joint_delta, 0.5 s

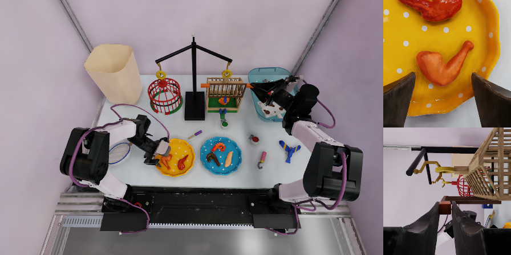R joints -9 85 47 38 -48 89, 402 -218 292, 78 63 2, 2 0 -100, 14. L joints -12 95 47 -51 43 100, 198 168 33, -23 -66 -71, -94 33 0, 71. Camera -123 9 849, 51 3 -86, 1 -100 -3

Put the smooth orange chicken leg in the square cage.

R500500500500500500486 L490506492527506484500
